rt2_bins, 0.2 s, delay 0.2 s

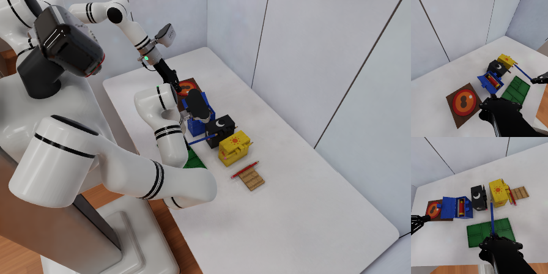R 273 -28 131, 25 19 -95, -14 -96 -23, 7. L 365 188 170, 36 -40 -84, -66 -74 7, 0. Camera 66 -501 847, 31 52 -80, 85 -52 0

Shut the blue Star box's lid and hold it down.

0 121 147 121 138 129 133 255 134 137 122 120 120 103 255
